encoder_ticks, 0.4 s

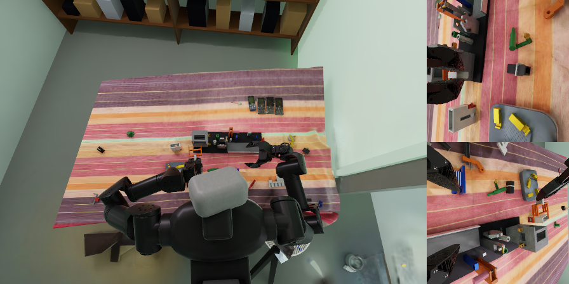R joints 12 -29 -3 -118 13 21 81, 337 -177 118, 13 71 -69, 98 -18 0, 92. L joints -25 50 -62 -137 -80 -16 -87, 328 106 133, 50 -1 -87, -1 100 -2, 12. Camera 66 0 1286, 30 0 -96, -5 -100 -2
2182,1714,2010,706,2195,2287,2972,92,1763,2618,1345,493,1142,1863,1059,12

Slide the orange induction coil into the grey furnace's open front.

2182,1714,2010,706,2195,2287,2972,92,1751,2600,1336,507,1136,1846,1061,0
